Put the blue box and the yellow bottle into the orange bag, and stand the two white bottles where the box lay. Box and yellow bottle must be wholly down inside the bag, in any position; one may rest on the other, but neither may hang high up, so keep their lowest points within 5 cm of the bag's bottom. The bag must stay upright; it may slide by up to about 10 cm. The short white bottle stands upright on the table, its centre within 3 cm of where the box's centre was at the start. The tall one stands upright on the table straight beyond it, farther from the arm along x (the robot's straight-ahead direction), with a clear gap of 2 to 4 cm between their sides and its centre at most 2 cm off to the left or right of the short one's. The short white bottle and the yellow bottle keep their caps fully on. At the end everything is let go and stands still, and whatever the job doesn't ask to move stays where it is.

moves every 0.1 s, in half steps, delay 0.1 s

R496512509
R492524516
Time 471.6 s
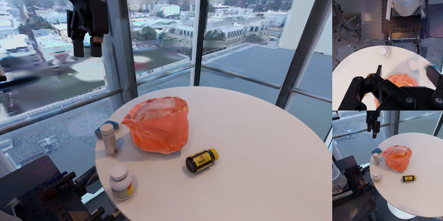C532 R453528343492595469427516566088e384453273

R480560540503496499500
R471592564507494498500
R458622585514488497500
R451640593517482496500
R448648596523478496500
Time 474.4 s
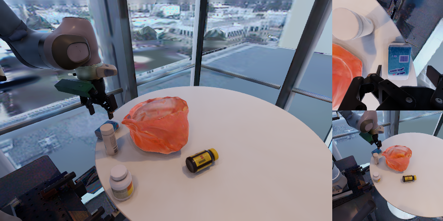C532 R434596386500600500407500536088e404454303

R513544522
R511556515
R509564510498506499500
R509564505498508499500
R507562503498508499500
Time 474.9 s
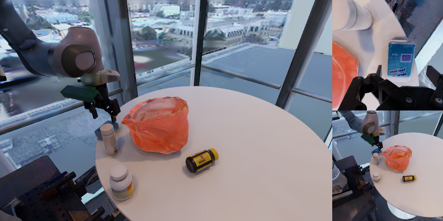C532 R434603388500600500406500534088e409456309

R507552503500508500500
R507544503500508500500
R507532503500508500500
R508522501498508499500
R508512501499508497500
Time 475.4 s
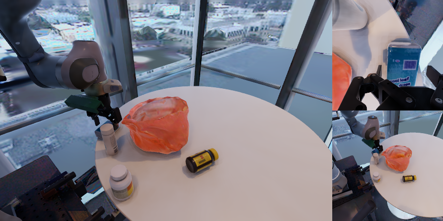C532 R434612388499600500406499534088e413460316

R508506501499506497500
R506502500499506497460
R506502500501506498460
R504502500501508498460
R504502500500506500460
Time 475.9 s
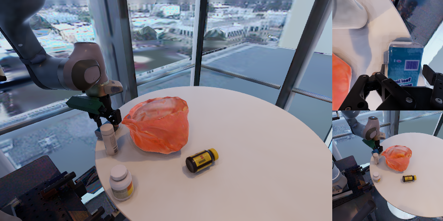C532 R435613389499600500406500535076e414460317

R501502498498504499460
R498502499500502500460
R498502499500502500460
R498502499500500500460
hold
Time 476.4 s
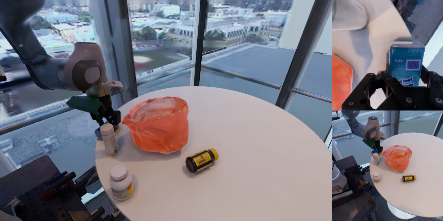C532 R435613389500600500407500537060e414460316

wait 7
R498490499
R498478499
R501442498500496500490
R501408498500494500490
R507360494500482500490
R514322491498470499490
R533304481500454500490
R550302472499444502490
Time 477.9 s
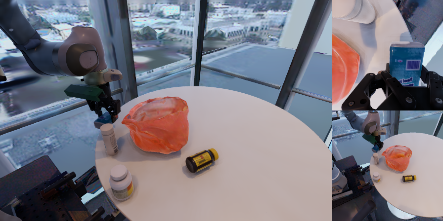C532 R437599390501600500404501529060e408456308

R578326460499434502490
R602352452499430502490
R627392449500428504490
R641420447500428506490
R649448449498434506490
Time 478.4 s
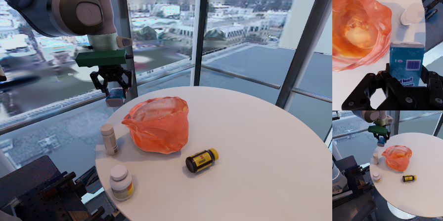C532 R455572385503600500401503489060e401452293

R652464452498438506490
R642476461498450506490
R631486467496462505490
R599488478496474505490
R572488487496482505490
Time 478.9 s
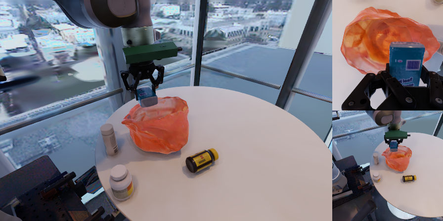C532 R482568376502600501408502460060e407453294

R541486494499488504490
R520482499499490504490
R507480498499492504490
R501478496499494504490
R500478496501494503490
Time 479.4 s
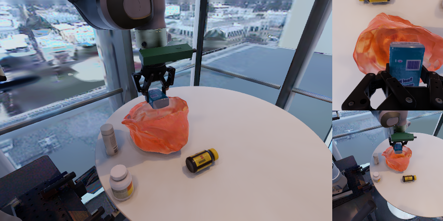C532 R489570375501600500410501457060e411454298

R500480496501494503490
R500482496
R497484497
R494488498
R491492501
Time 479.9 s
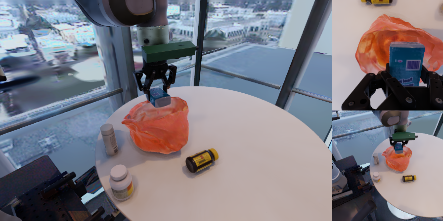C532 R490568374501600499411500454060e411454298

R490496503
R491500501
R494502500
R497504497
R497504497
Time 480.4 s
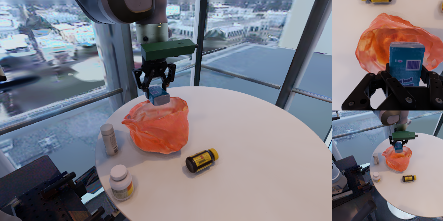C532 R489566375500600500411500454060e411454297

R497504497
R499502497
hold
hold
hold
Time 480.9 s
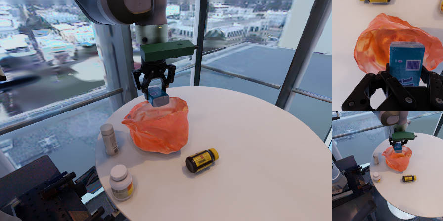C532 R489567374500600500411500455060e411454297

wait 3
R502514501
R502526501500498500490
R500558500
R502584501
R506608502
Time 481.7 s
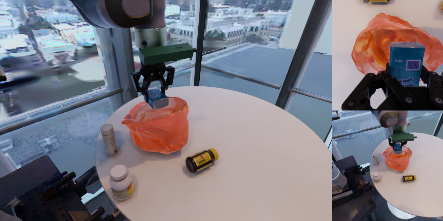C532 R488570374500600500411500454060e411454297

R507622505
R509626505
R510624508
R510616508
R509608510
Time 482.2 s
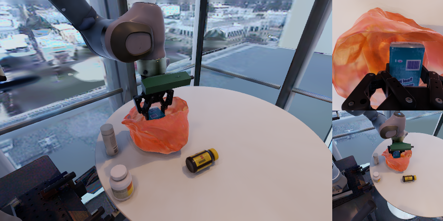C532 R488590373500600500411500454060e418457304

R509594510
R509584510
R507570509
R507560509
R507546509
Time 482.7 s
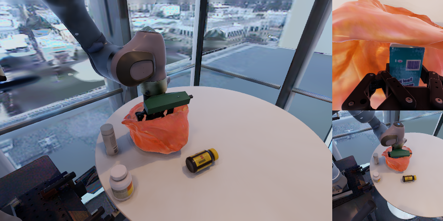C532 R488605373500600500411500454060e425462312

R507536509
R507524509
R506518511
R506514511500498500515
R506512511500498500515
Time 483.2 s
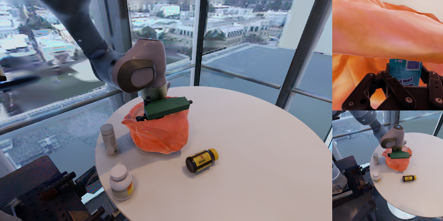C532 R488608373500600500411500454060e427463314

R506514511500498500515
R507514509498498499510
R505514508
R506512507
R505508504
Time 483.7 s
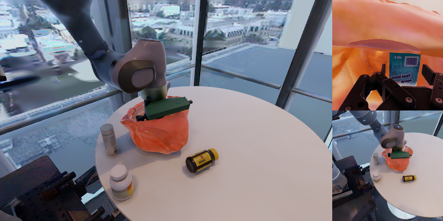C532 R488609374500600500411500453075e428464314

R503504503
hold
hold
hold
hold
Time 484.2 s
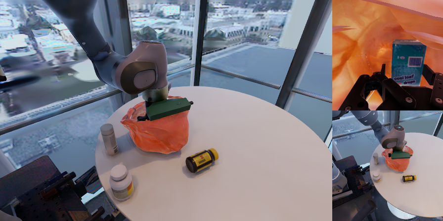C532 R489610374500600500412500453075e429465315

hold
hold
hold
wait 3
R499498497
R500498496
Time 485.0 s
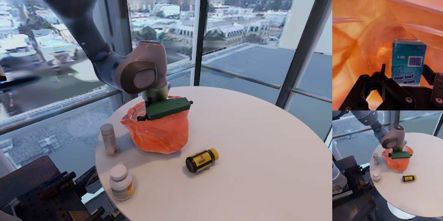C532 R489610375500600500412500453075e429465315

R500498496
R500498496
R500498496
R500498496
R500498496
R499498497
hold
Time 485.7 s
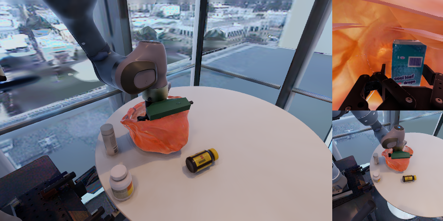C532 R489610374500600499412500453075e429465315

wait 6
R500484500
R500470500
R500432500
R499400497
R500362496499506504500
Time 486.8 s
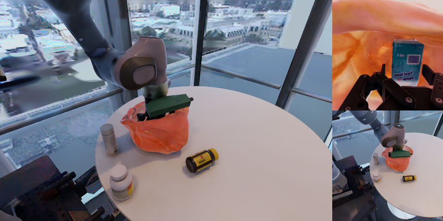C532 R489606374501600500412501453075e426463313

R500336496499514504500
R509322488499534508500
R515320482498552510500
R535344464499568514500
R553370452500578517500
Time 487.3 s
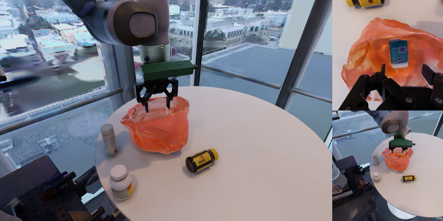C532 R491576371499600498405498470075e415455300

R578422432502590522500
R598464420505598526500
R611508414507606526500
R619538415510608525500
R620570422512608524500
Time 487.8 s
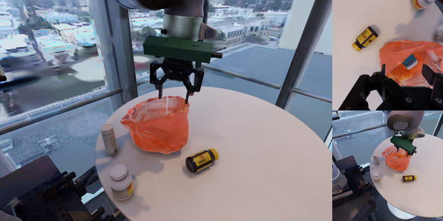C532 R505562354489599504405488529075e415454294

R621588427515606523500
R614614444514594518500
R610632455514584514500
R584640483511562511500
R562640507508546507500
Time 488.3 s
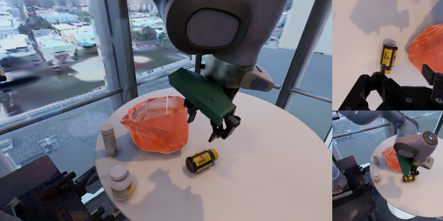C532 R522578337485597520442475577075e428459297

R542612525507528505500
R530586533506516502500
R524550531506508500500
R524526527505504498500
R523512524505504498500
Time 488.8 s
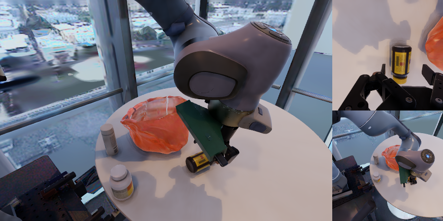C532 R525595336485596523454472585075e438465302

R522508521507504498500
R520508521506504500500
R518510520506502500500
R518512515
R513512510
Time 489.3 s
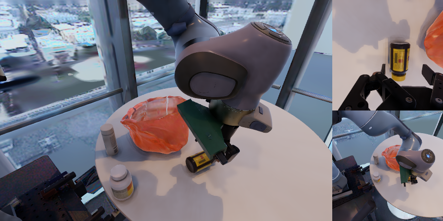C532 R527594338486596525456471585075e439466303

R509510504
R504506500
hold
hold
R498496499
